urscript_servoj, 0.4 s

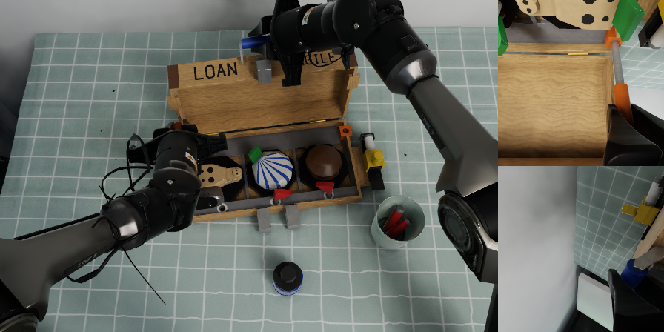R joints 28 118 -109 27 51 85, 471 2 201, 38 54 -75, -86 -10 -51, 16. L joints -44 97 -50 76 37 66, 367 131 115, 75 10 -65, -12 99 0, 14. Camera 3 0 849, 38 3 -93, 0 -100 -3
servoj([0.4817, 2.0521, -1.8954, 0.4712, 0.8826, 1.4886]) # right
rq_move(214) # right
servoj([-0.7655, 1.6890, -0.8676, 1.3330, 0.6414, 1.1465]) # left
rq_move(219) # left

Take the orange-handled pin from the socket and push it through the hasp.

rq_move(255) # right
servoj([-0.7499, 1.6113, -0.9024, 1.2059, 0.6668, 1.3159]) # left
rq_move(255) # left
